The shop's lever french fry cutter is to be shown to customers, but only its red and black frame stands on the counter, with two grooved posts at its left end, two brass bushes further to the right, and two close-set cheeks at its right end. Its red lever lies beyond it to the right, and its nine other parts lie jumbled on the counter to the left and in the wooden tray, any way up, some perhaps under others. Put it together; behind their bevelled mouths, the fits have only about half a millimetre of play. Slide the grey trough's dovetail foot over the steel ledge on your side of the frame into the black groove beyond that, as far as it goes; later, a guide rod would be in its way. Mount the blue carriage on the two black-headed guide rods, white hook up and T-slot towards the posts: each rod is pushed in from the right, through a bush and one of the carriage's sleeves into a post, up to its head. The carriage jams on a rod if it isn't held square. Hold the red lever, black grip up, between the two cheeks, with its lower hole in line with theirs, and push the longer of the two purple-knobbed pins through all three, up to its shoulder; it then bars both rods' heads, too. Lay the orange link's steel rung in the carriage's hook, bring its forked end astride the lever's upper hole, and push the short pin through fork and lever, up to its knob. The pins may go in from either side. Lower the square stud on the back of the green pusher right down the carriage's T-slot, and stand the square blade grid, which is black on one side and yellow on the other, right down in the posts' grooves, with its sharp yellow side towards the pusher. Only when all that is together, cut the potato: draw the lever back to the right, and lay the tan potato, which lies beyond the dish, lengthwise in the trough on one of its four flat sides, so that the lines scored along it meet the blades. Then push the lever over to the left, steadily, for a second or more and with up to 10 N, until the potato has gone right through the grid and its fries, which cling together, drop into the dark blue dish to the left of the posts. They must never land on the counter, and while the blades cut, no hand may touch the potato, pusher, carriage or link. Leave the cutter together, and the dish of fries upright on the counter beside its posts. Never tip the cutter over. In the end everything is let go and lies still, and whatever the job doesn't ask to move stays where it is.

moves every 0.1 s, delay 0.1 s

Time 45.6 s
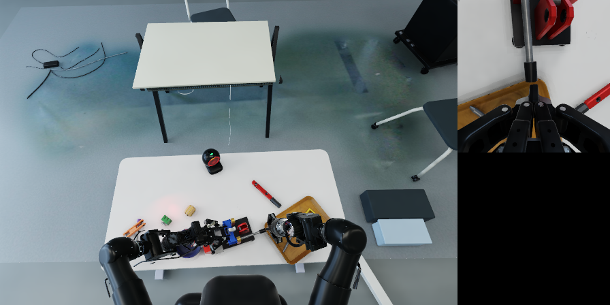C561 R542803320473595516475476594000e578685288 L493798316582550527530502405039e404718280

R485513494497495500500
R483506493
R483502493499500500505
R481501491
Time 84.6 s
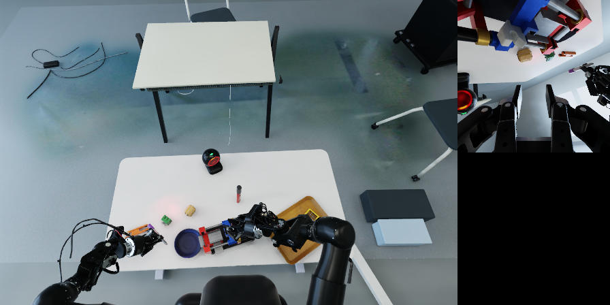C561 R488781318422559524450466420035e572689291 L423787306554574541532437571010e379694240

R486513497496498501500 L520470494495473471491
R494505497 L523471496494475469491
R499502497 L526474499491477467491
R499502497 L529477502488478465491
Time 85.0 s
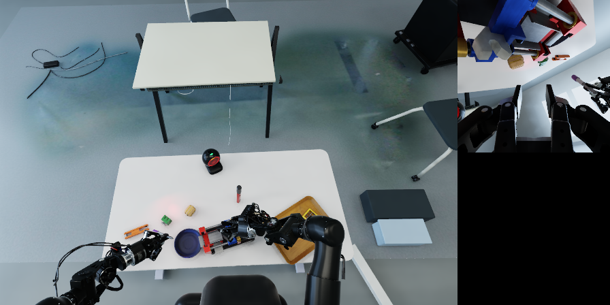C561 R485784318422559521452463421035e569694293 L431776306563553557482439577010e378692234

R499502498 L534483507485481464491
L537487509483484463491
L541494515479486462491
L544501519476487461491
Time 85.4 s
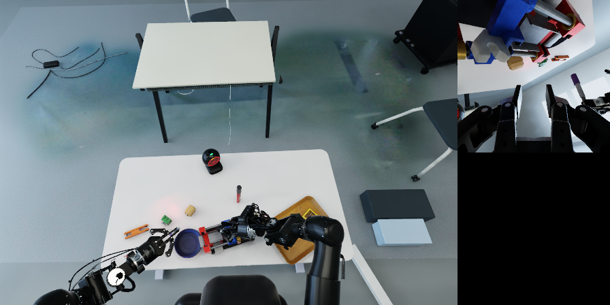C561 R484784317422559520452463421035e568694293 L446767313567528569432486572010e379699243

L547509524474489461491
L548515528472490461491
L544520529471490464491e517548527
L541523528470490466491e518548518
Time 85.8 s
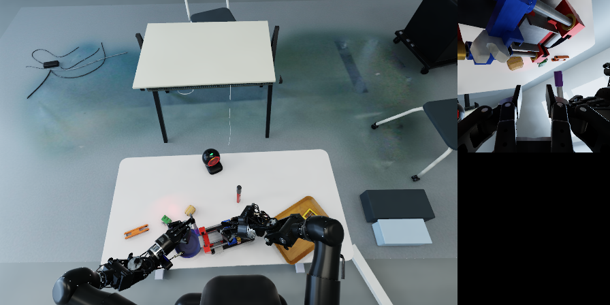C561 R484784317422559520452463421035e568694293 L462771326567517573430550552010e383712256

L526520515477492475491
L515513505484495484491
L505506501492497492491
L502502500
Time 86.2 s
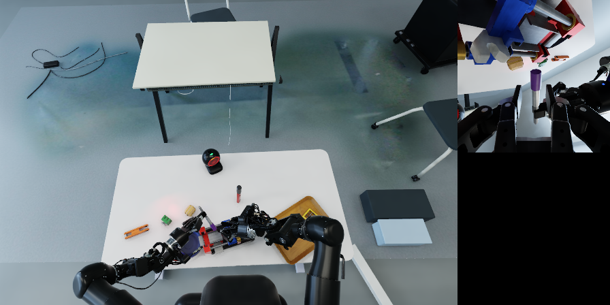C561 R484784317422559520452463421035e568694293 L469776331565517574444577531010e387723260

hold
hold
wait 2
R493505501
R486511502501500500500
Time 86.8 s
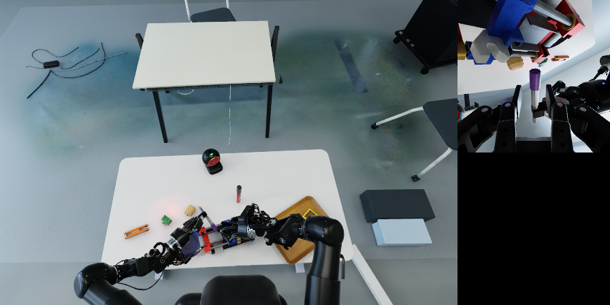C561 R484785318422559520451463421035e567696293 L469777331565517574444577531010e387724260

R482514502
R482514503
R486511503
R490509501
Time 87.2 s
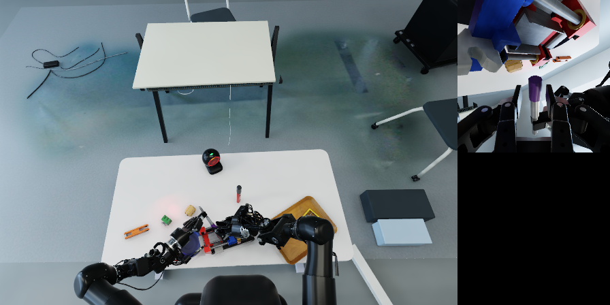C561 R477789319421558521452463420035e563700294 L469777331565517574444577531010e387724260

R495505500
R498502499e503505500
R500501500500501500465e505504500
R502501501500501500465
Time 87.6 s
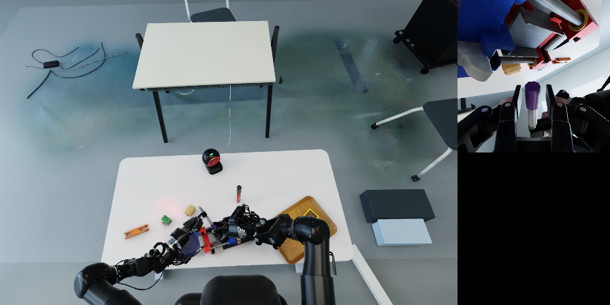C561 R475790319421558521452463421022e562702295 L469777331565517574444577531010e387724260

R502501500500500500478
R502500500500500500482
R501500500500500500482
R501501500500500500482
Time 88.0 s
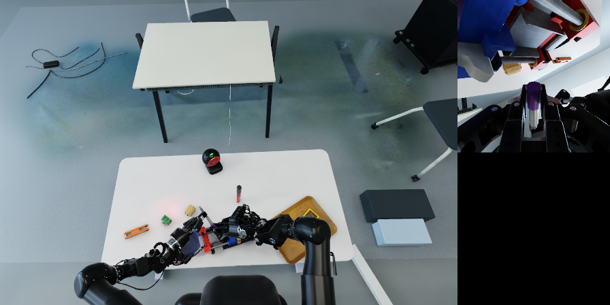C561 R475790319421558521452463421019e562703295 L469777331565517574444577531010e387724260

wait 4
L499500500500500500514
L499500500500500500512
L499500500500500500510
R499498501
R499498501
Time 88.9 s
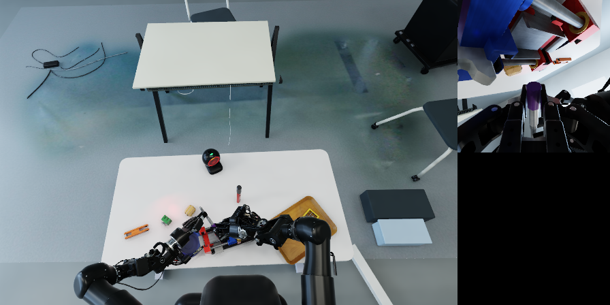C561 R476791319421558521452463421019e562703295 L468777331565517574444577531021e387723259

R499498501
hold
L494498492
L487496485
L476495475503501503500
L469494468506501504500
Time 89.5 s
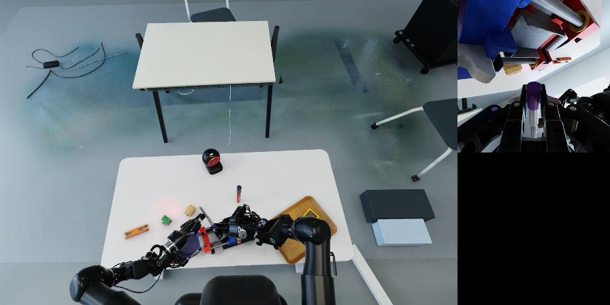C561 R476791319421558521452463421019e563703295 L464774325565515574444576533021e385721256

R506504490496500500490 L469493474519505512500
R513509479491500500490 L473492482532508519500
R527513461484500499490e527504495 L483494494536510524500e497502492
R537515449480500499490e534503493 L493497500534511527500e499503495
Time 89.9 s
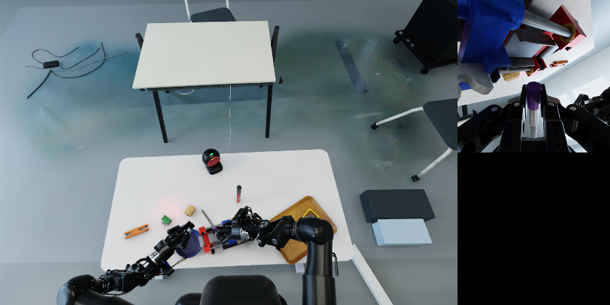C561 R481793311422561513452455425019e568702294 L455771317572504570435541564021e381717250

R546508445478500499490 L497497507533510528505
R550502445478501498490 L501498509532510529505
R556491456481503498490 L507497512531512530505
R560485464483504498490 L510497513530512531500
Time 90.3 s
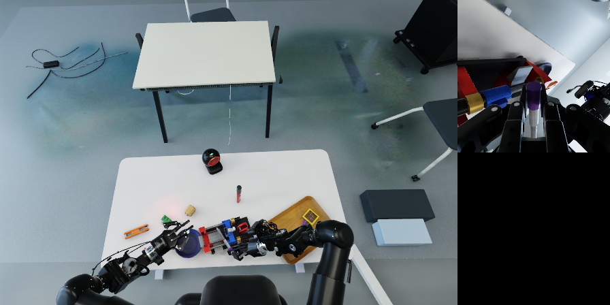C561 R501794289424564494450435442019e582699289 L456771318580509559444479580026e381716250

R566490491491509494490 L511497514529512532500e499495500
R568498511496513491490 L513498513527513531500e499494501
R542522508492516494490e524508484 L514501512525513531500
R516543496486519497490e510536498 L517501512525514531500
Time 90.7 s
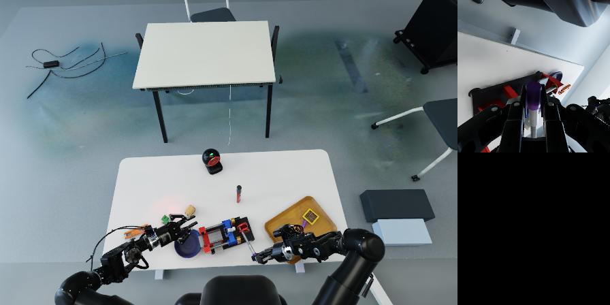C561 R523794288429570496438435456019e593693282 L460773323582526551476435572027e381714252

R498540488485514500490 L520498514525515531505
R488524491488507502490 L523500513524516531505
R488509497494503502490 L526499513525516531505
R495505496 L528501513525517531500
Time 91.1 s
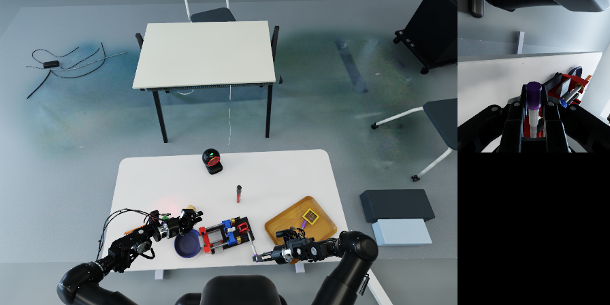C561 R522806287428570497432430479019e594704283 L467776329572551547533415542032e385711259

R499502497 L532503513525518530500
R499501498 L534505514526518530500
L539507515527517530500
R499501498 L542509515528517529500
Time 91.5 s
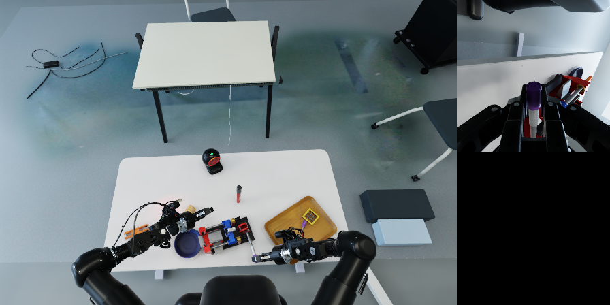C561 R522806287429570497432430479019e594705283 L477780336555564553575434502033e395711272

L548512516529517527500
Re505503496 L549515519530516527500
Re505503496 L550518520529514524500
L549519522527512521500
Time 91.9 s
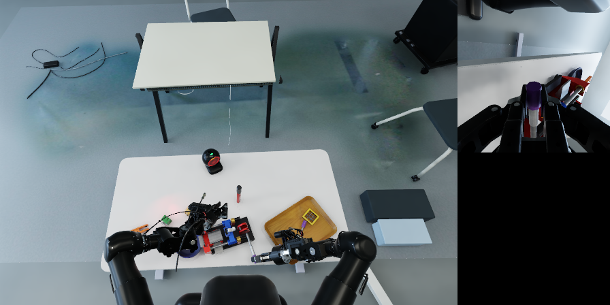C561 R521806287428570497432429479019e594705283 L493786346542559569591476466033e414714286

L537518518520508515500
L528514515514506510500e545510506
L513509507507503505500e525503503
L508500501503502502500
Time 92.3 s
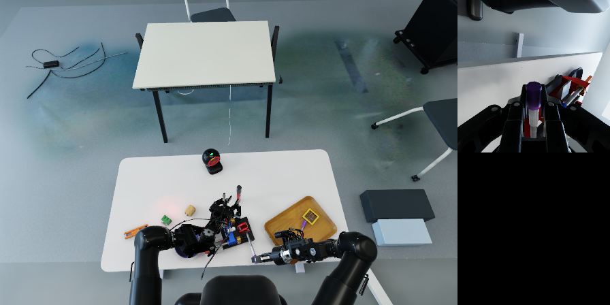C561 R522806287428570497432429479019e595705282 L502792352538550578590499456033e431719290

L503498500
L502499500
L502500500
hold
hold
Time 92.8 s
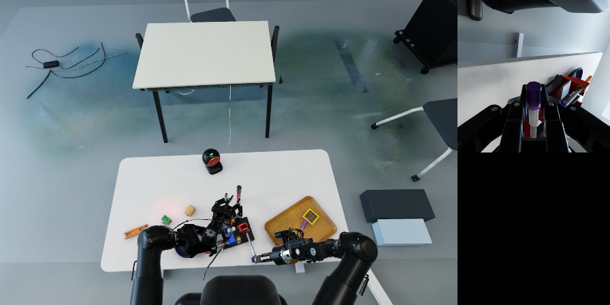C561 R522806286428570497432429479019e595705282 L503791353538550578590500456033e433719291

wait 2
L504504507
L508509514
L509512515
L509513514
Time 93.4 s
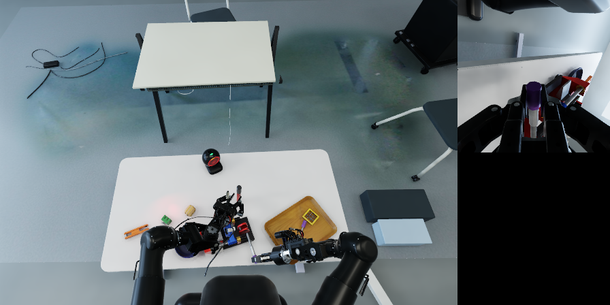C561 R522806286428570497432429479019e595705282 L505793357539549578589501455033e436721290

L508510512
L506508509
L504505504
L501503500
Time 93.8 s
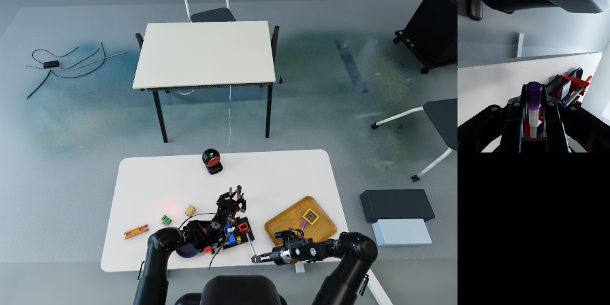C561 R522806286428570497432429479019e595705282 L507796362539549578589501455033e440724290

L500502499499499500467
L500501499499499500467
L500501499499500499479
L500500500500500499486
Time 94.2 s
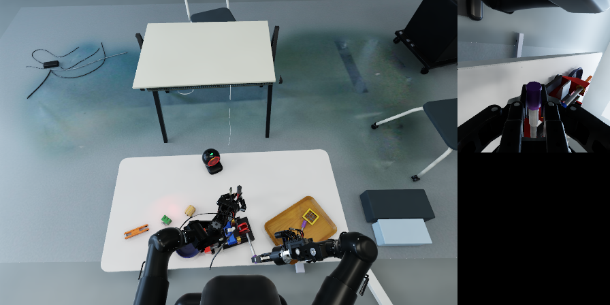C561 R522806286428570497432429479019e595705282 L508797361539550578589501455015e440725289

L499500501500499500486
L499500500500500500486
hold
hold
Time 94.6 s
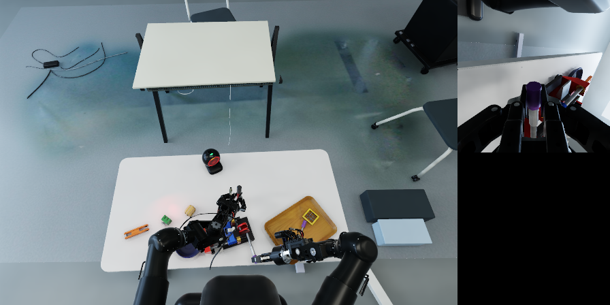C561 R522806286428570497432429479019e595705282 L508797361539550578590500455015e440724290

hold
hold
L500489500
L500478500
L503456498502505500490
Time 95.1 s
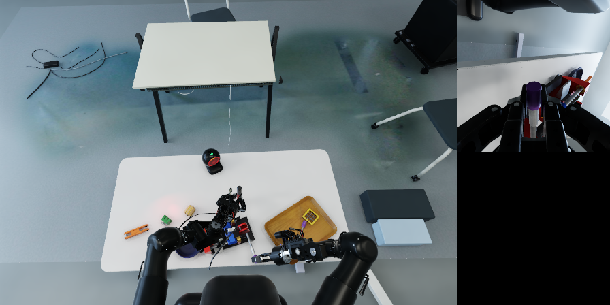C561 R522806286428570497432429479019e595705282 L508794360539550577589500455015e438720290

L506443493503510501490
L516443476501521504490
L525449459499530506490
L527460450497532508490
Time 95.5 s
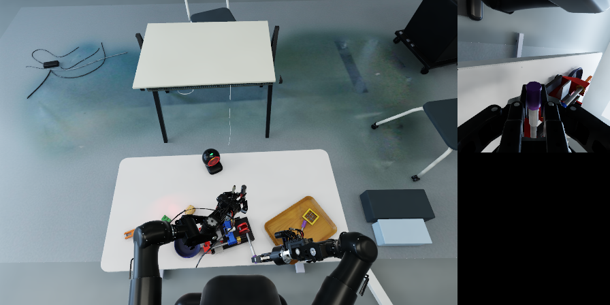C561 R522806286428570497432429479019e595705282 L515775349557554562572503431015e432705292

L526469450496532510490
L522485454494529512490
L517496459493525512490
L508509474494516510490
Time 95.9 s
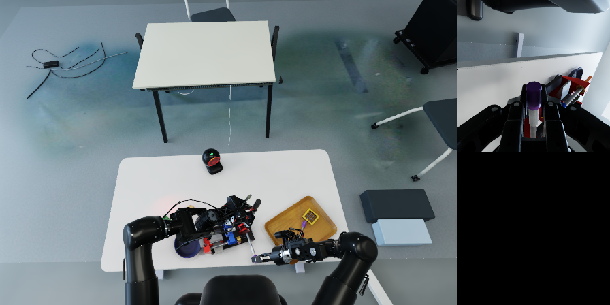C561 R522806286428570497432429479019e595705282 L524769328567569529537502407015e432692291

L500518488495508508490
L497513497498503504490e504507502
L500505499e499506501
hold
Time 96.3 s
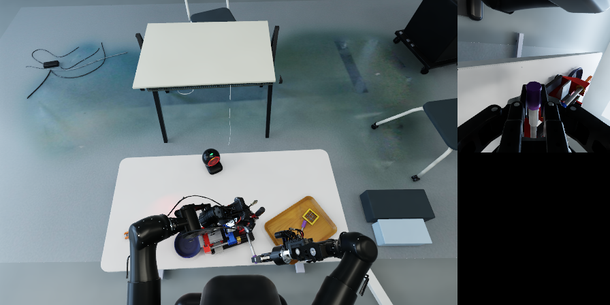C561 R522806286428570497432429479019e595705282 L525774325564574521530501405015e435692291

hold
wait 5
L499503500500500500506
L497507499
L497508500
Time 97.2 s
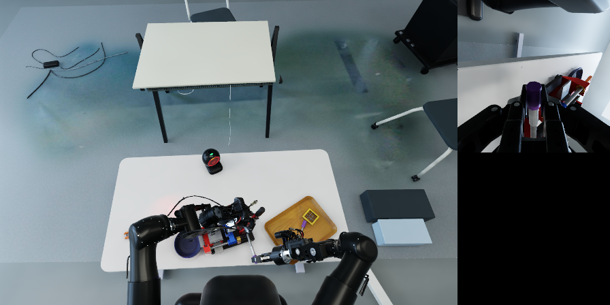C561 R522806286428570497432429479019e595705282 L524774325564574521530501405015e435693291

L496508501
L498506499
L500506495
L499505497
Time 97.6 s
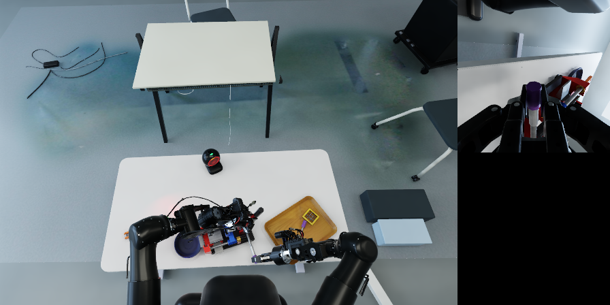C561 R522806286428570497432429479019e595705282 L523777326564574521531501405015e434694291

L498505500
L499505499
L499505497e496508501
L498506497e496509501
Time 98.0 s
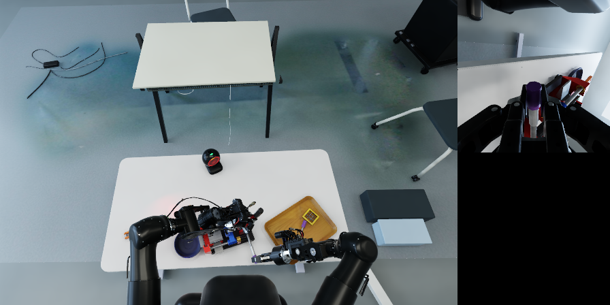C561 R522806286428570497432429479019e595705282 L523779325564574521530501405015e434695292

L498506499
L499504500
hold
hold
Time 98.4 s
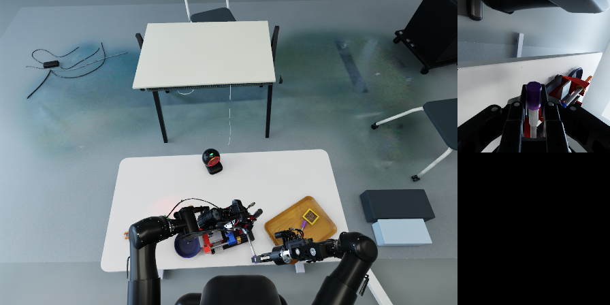C561 R522806286428570497432429479019e595705282 L523780325564574521530501405015e433697292

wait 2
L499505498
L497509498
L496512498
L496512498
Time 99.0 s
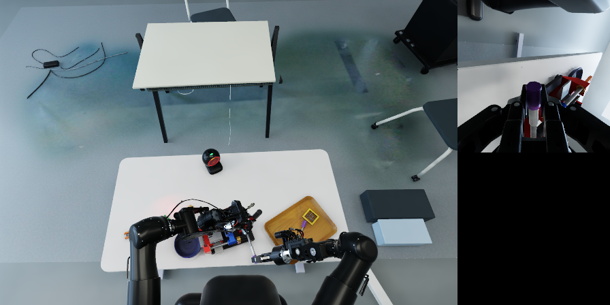C561 R522806286428570497432429479019e595705282 L522782325564574521530501405015e433698292

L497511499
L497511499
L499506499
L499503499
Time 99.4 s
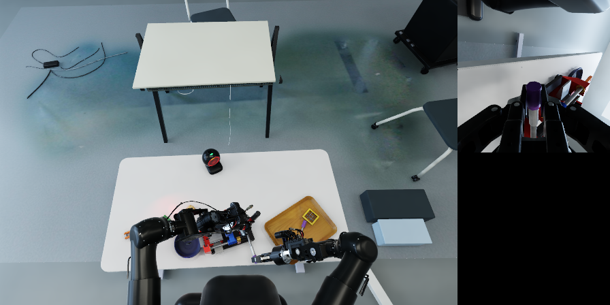C561 R522806286428570497432429479019e595705282 L521786324564574521530501405015e433701292

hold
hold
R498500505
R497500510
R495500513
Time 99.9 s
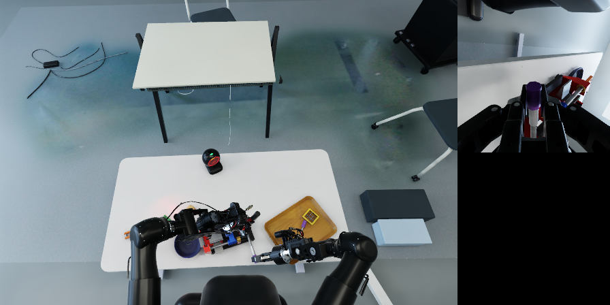C561 R522806287429570496432429480019e595706282 L521786324564574521530501405015e433701292

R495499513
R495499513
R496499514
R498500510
